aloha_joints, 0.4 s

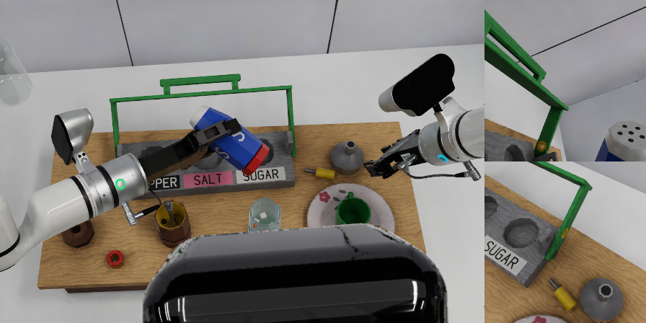R joints 36 66 -135 -93 -111 -44 190, 413 -208 183, 38 27 -89, 59 -81 0, 34. L joints -22 -95 123 70 30 35 -136, 423 29 260, 50 -84 -20, -17 -33 93, 48. Camera -26 35 971, 50 -4 -87, -7 -100 0
[-0.387, -1.658, 2.152, 1.214, 0.522, 0.606, -2.376, 0.79, 0.636, 1.156, -2.365, -1.617, -1.933, -0.773, 3.320, 0.56]

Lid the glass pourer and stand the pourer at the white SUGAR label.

[-0.516, -1.613, 2.126, 1.144, 0.823, 0.581, -1.907, 0.06, 0.634, 1.158, -2.364, -1.617, -1.934, -0.768, 3.320, 0.54]
